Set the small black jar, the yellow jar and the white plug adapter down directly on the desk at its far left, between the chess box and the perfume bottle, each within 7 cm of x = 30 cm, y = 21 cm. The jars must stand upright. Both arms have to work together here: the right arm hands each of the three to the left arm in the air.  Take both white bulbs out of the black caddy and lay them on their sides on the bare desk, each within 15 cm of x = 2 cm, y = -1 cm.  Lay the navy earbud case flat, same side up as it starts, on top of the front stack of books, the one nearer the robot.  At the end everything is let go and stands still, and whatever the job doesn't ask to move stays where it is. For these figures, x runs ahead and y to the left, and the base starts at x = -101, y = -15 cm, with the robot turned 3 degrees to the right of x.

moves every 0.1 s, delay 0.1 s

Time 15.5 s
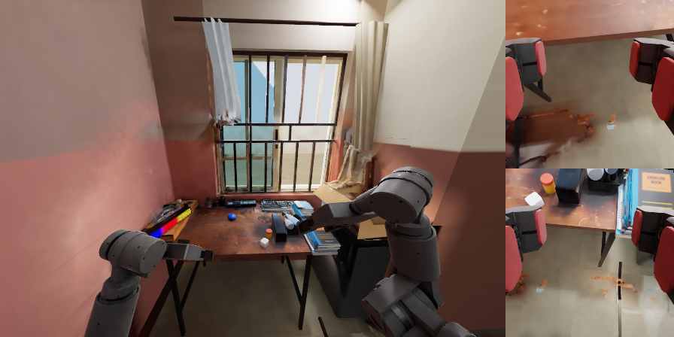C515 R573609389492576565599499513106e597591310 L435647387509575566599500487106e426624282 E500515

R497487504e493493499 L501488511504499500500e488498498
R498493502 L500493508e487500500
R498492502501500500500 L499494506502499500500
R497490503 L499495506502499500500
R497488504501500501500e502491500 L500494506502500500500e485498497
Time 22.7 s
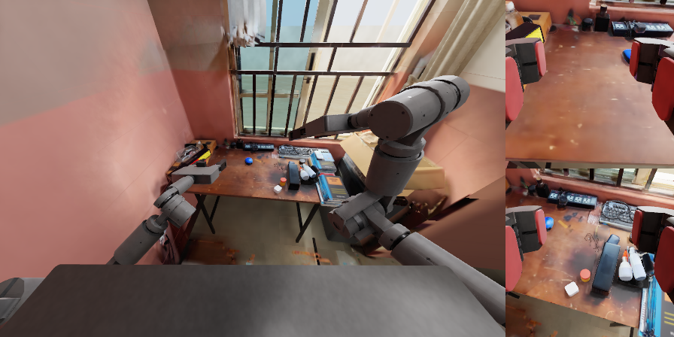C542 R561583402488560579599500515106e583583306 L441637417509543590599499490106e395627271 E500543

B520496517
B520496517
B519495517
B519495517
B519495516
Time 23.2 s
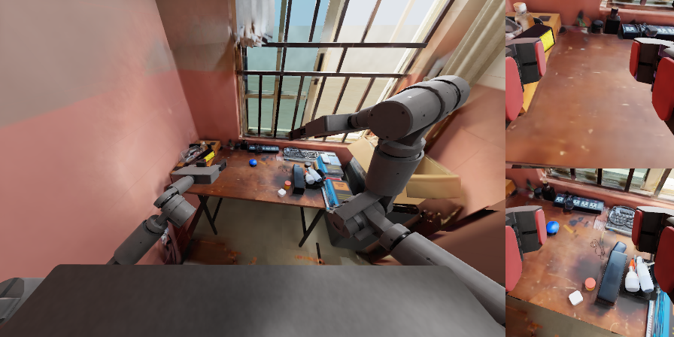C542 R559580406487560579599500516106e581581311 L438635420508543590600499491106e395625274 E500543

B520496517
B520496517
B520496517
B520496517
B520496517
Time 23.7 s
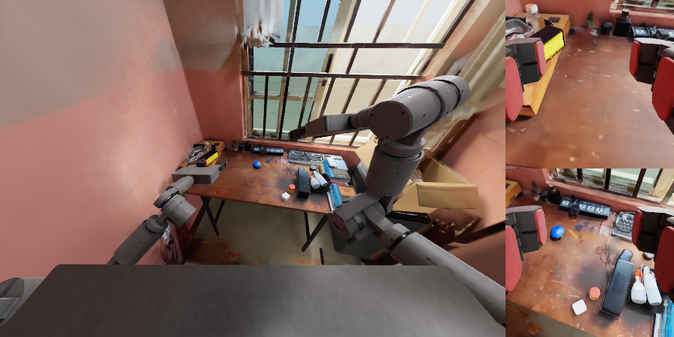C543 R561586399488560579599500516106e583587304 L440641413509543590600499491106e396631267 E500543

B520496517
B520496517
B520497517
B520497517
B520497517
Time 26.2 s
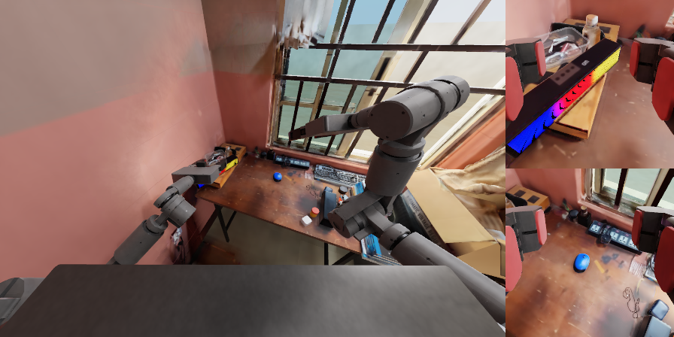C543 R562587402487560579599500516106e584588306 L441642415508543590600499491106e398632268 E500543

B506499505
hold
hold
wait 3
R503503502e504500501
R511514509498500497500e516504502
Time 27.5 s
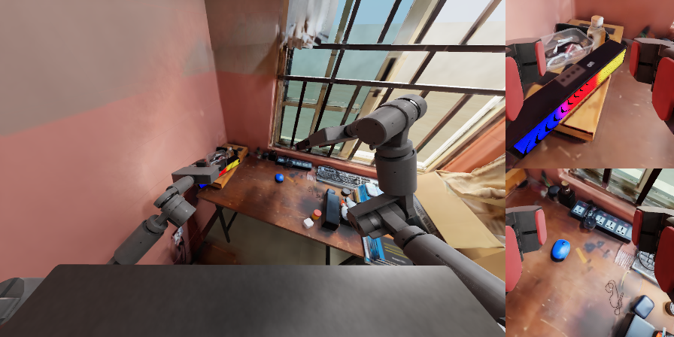C543 R580613406496571570599492513106e605594301 L442642414510543590599499489106e395632269 E500543

R578601486482508500500e568509477
R578598474482510502500e562505474
R576587466484512504500e555502472
R568571463486512504500e545499473
R553551467490510504500e533498478
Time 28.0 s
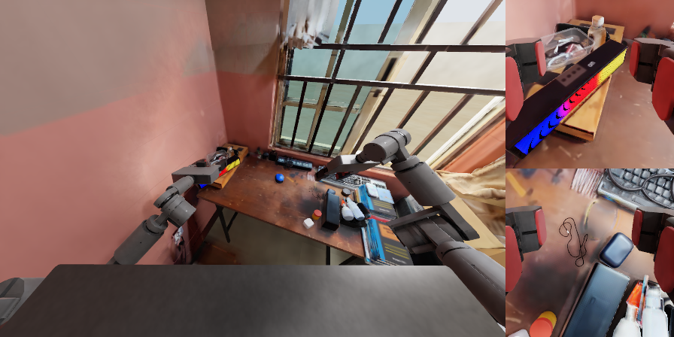C543 R619663394503589545600497498106e635597289 L442642414510543590599499489106e395632269 E500543

R534530479494507503500e520498485
R513511492498503501500e507498495
hold
hold
hold
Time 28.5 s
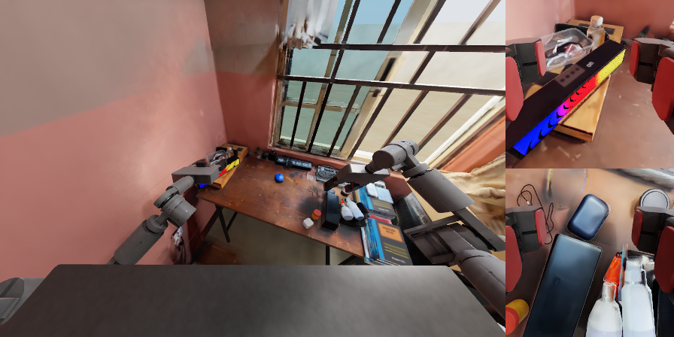C543 R631674386504593538599500490106e643597283 L442642414510543590599499489106e395632269 E500543

hold
R500500501498501500494
R500501501497503500494
R498501502497503500508
R499502502496503501505
R500502501496503501500
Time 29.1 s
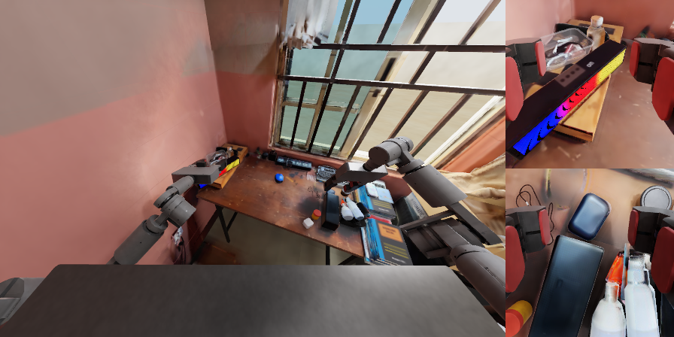C543 R631675387504594534599500486097e641595287 L442642414510543590599499489106e395632269 E500543

R499502501496503500509
R499503501496503500505
R499502502496503501500
R499503502496503501511
R499505503496503500500
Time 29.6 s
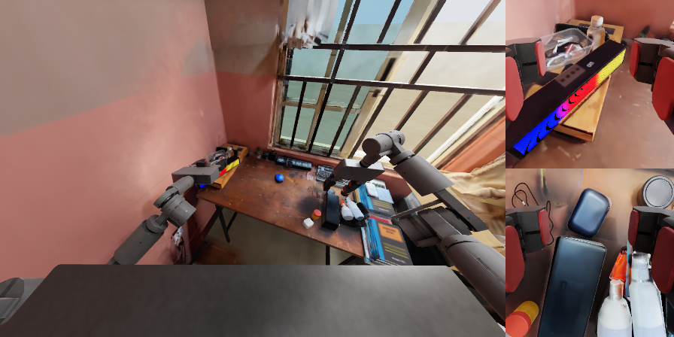C543 R631677388505596527598500480103e635591293 L442642414510543590599499489106e395632269 E500543

R499509503498502500500
R500512503499501500511
R501507502
R501508502
R501511503500500500514
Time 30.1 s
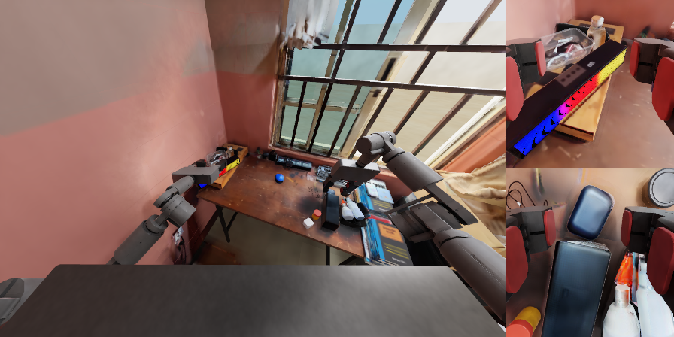C543 R630682389505597524597500478096e631589296 L442642414510543590599499489106e395632269 E500543

R501507502
R501508501
R501511502500500500510
R500507502
R500508501499500500506
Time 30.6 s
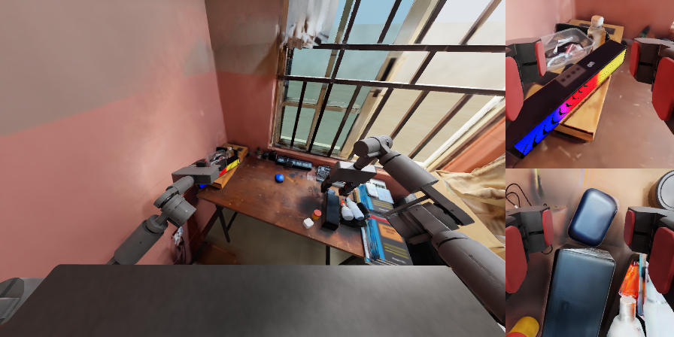C543 R630686391505597524598501478096e630590296 L442642414510543590599499489106e395632269 E500543

R501511502499500500509
R501507502
R501507502500500500508
R501510503500500500507
R501510502
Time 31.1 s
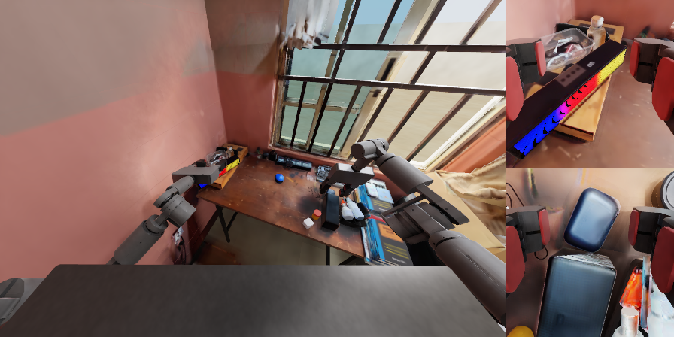C543 R631691392505597524598501478098e628591297 L442642414510543590599499489106e395632269 E500543

R501508501500500500509
R501505501500500499488
R501503500499500499482
R500502500499500500495
R500502500
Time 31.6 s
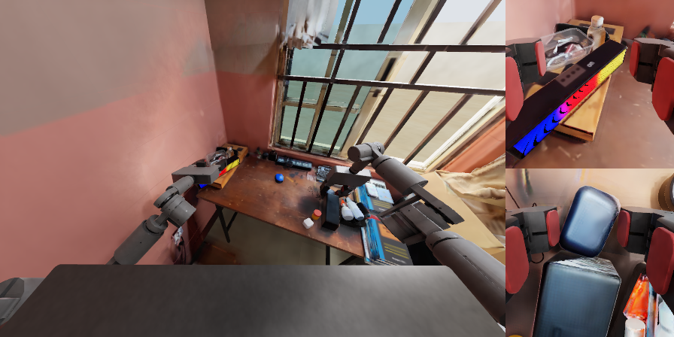C543 R631695392505597524598500478073e626591297 L442642414510543590599499489106e395632269 E500543

R501502501
R500502500500501500488
R500503500500501500483
R501503501
R501504501
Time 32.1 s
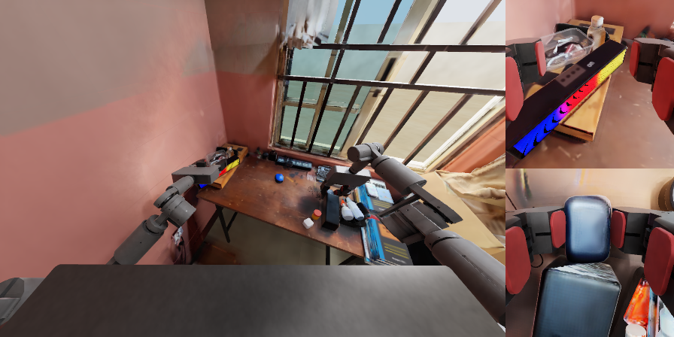C543 R631696393505597524598500478054e626591297 L442642414510543590599499489106e395632269 E500543

R501504501500500500493
R501504501500500500485
R501505500
R500503500499500500476
R500500500500500500473 B500500500
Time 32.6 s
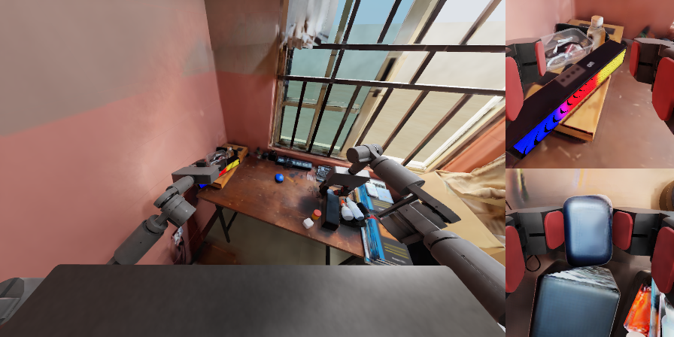C543 R632697394505597525598500478038e625591298 L442642414510543590599499489106e395632269 E500543

R500500500500500500476
R501502498499500500484
R500501499499500500486
R501493500500500500487
R501487500500500500487
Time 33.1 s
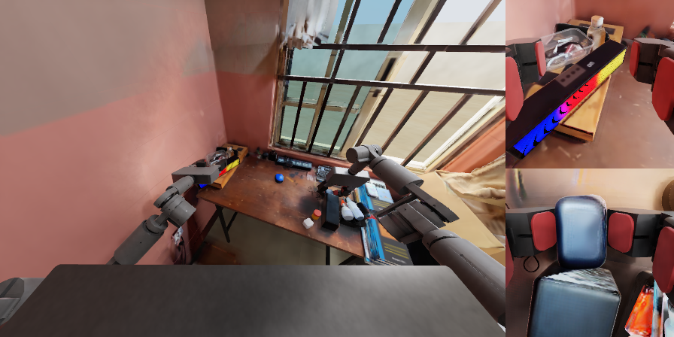C543 R631698394505597524598501478025e624591298 L442642414510543590599499489106e395632269 E500543

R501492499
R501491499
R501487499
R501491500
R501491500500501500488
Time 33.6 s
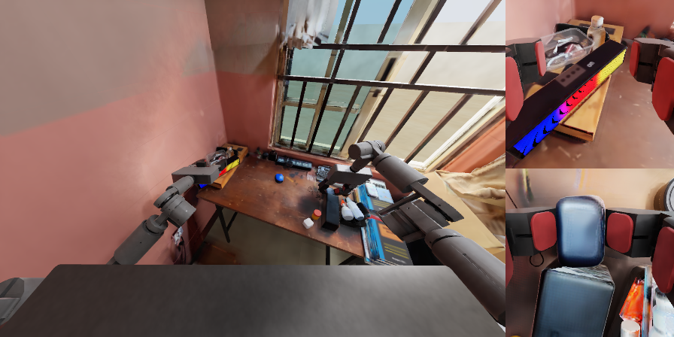C543 R631692395505597525598501479013e626590298 L442642414510543590599499489106e395632269 E500543

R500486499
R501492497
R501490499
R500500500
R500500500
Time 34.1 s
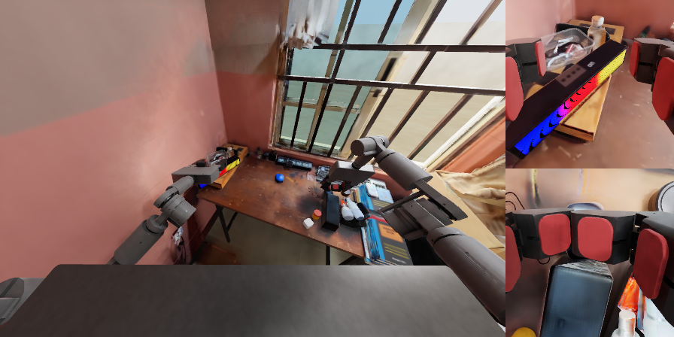C543 R631688394505597525598500478001e627588298 L442642414510543590599499489106e395632269 E500543

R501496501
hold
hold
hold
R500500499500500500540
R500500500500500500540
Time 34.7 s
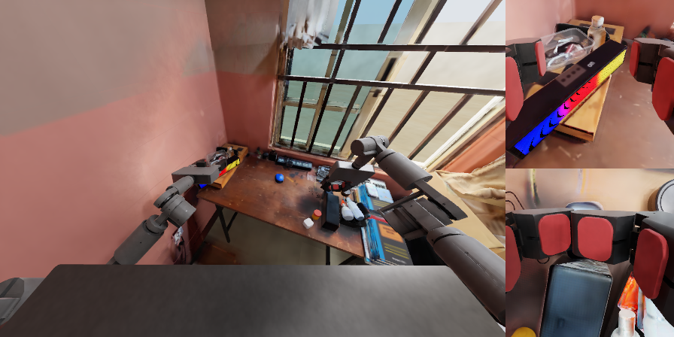C543 R631688394505597524598500478002e627588298 L442642414510543590599499489106e395632269 E500543

R500499500500500500540
R500499500500500500540
R500500500500500500540
R500500500500500500533
R500500500500500500540
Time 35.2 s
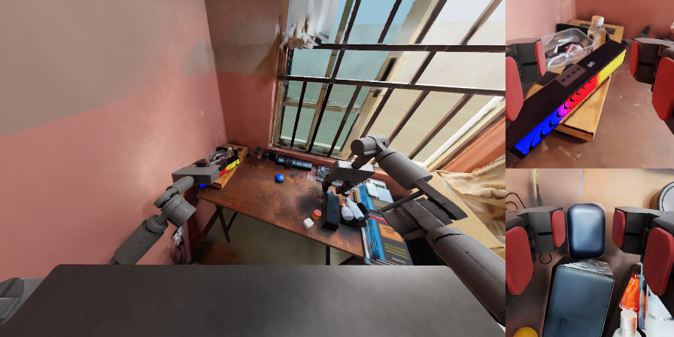C543 R631687394505597525598501478080e627588298 L442642414510543590599499489106e395632269 E500543

R500500500500500500511
R500500500500500500509
R500500500500500500506
hold
hold
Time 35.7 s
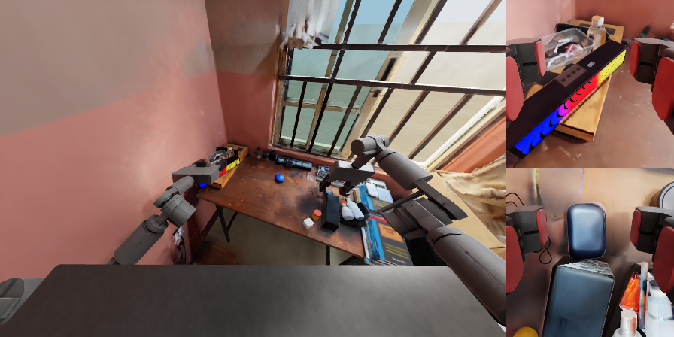C543 R631687394505597525598501478106e627588298 L442642414510543590599499489106e395632269 E500543

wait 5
R498502497500499500492
R496504493499499499492
R497508495499500499508
R499510499500500500508
R499510502
R500509502500500500510
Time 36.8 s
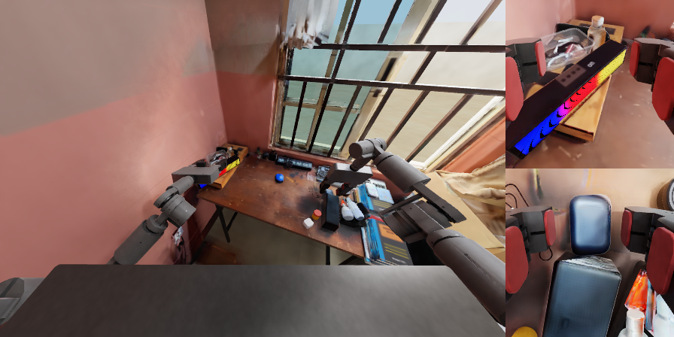C543 R629691393505597524598501478095e627590297 L442642414510543590599499489106e395632269 E500543

R500507502500500500506
R500507502
R500505501500500500492
R499503501500500500486
R500502501500500500479
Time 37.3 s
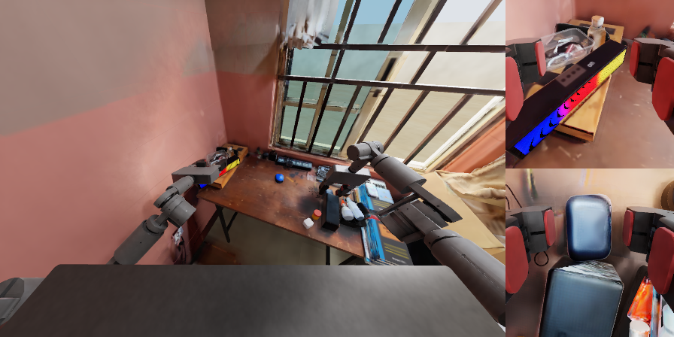C543 R630694393505597524598501478086e625590298 L442642414510543590599499489106e395632269 E500543

R500502501500499500489
R500502501500499500507
R500501501500500500495
R500502501500500500494
R500503501500500500493
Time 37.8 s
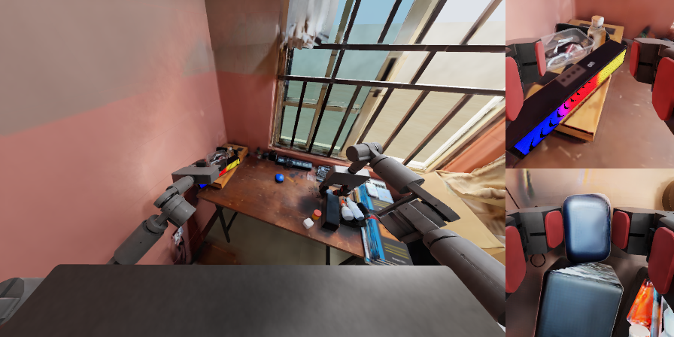C543 R630696393505597524598500479047e624590298 L442642414510543590599499489106e395632269 E500543

R500503501500500500496
R499504501500500500494
R500505501500500500492
R500505502
R500505502500500500496
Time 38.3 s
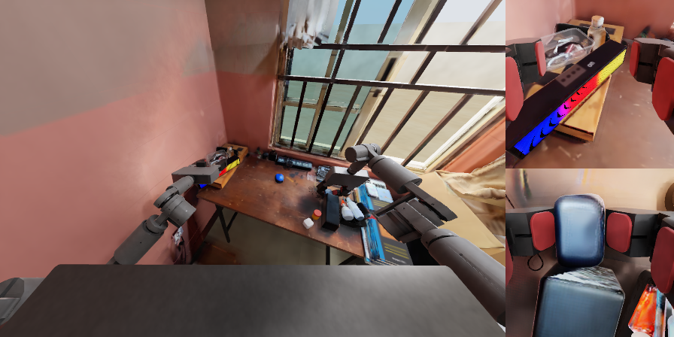C543 R630698394505597524598500479025e623590299 L442642414510543590599499489106e395632269 E500543

R499504502
R499502501500500500491
R499501501500500500493
hold
Re505499499
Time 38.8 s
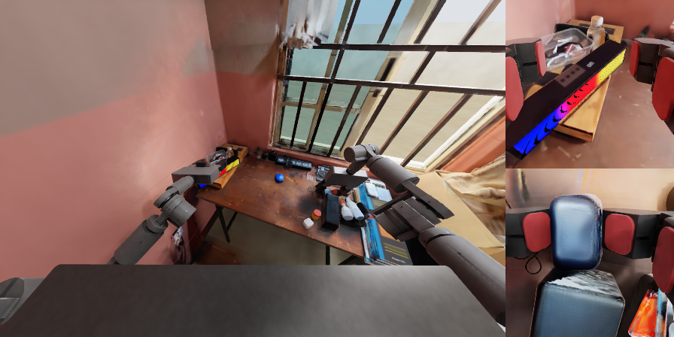C543 R630699395505597524598500479015e621589300 L442642414510543590599499489106e395632269 E500543

Re506499498
R500494501
R501488502
R501492501
R500492502
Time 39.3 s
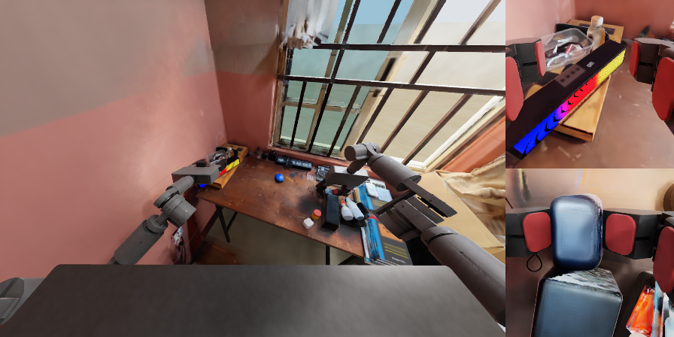C543 R630697395505597523598500479015e622588300 L442642414510543590599499489106e395632269 E500543

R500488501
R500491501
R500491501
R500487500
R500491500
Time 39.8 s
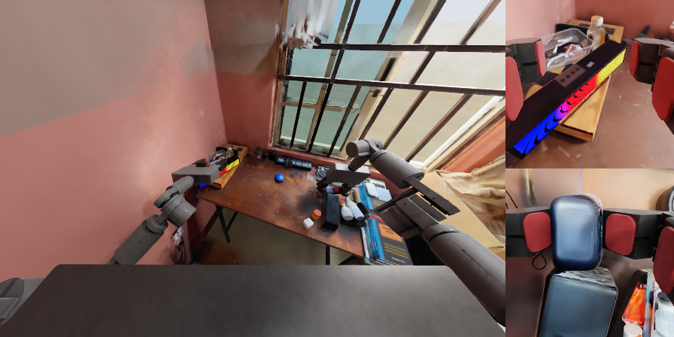C543 R631692395505597523598499479008e623586300 L442642414510543590599499489106e395632269 E500543

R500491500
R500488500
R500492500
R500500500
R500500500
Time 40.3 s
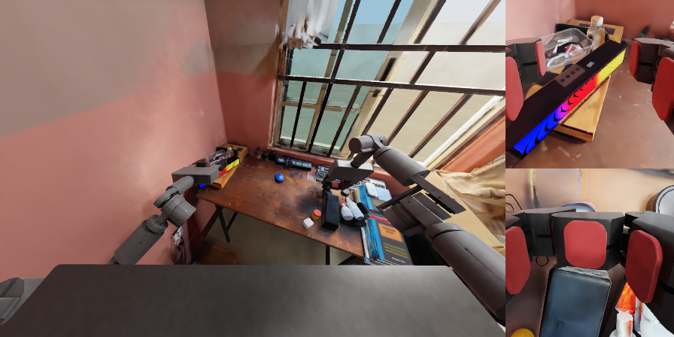C543 R631687395506597524598499479000e624584301 L442642414510543590599499489106e395632269 E500543

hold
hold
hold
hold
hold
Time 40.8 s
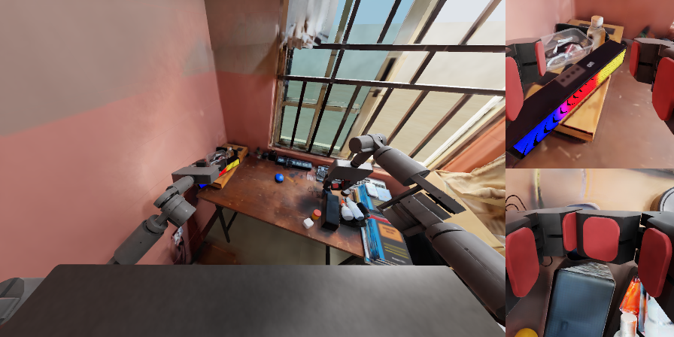C543 R631687396505597524598500479001e624584301 L442642414510543590599499489106e395632269 E500543

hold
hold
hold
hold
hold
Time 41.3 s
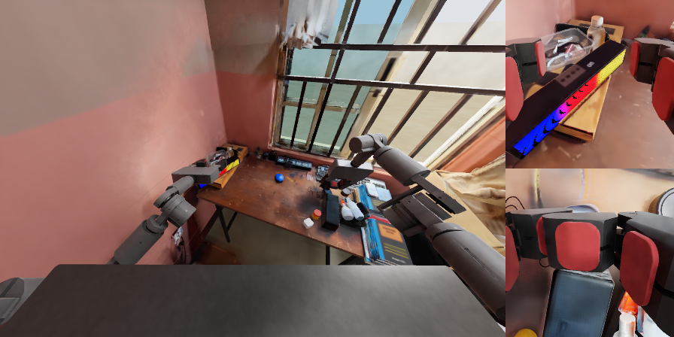C543 R630687396505597524598500479001e624584300 L442642414510543590599499489106e395632269 E500543

hold
hold
hold
hold
hold
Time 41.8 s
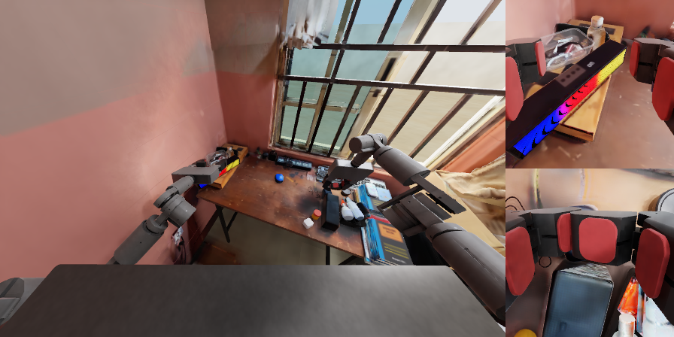C543 R631687396505597524598500479001e624584301 L442642414510543590599499489106e395632269 E500543

hold
hold
hold
hold
hold
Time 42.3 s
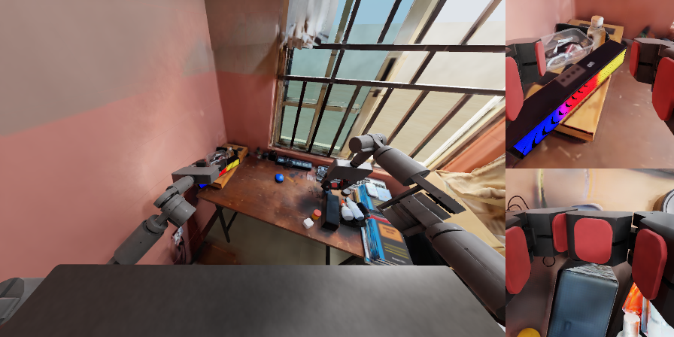C543 R630687396505597524598500479001e624584301 L442642414510543590599499489106e395632269 E500543

hold
hold
hold
hold
hold
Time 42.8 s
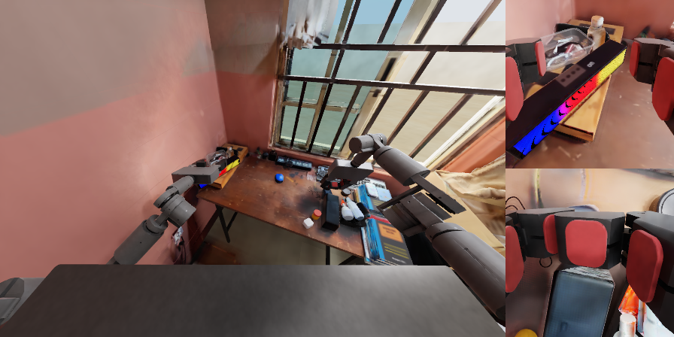C543 R630687396505597524598500479000e624584301 L442642414510543590599499489106e395632269 E500543

hold
hold
hold
hold
hold
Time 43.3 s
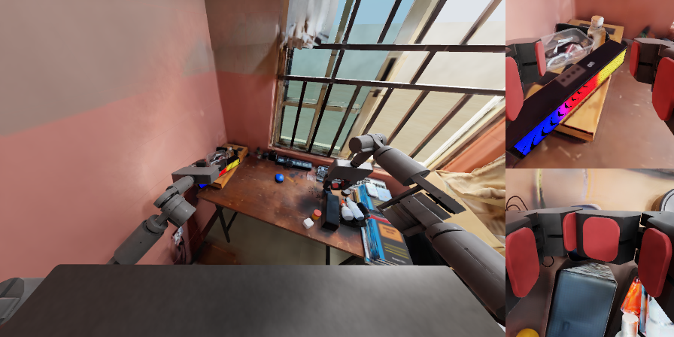C543 R630687396505597524598500479001e624584301 L442642414510543590599499489106e395632269 E500543

hold
hold
hold
hold
hold
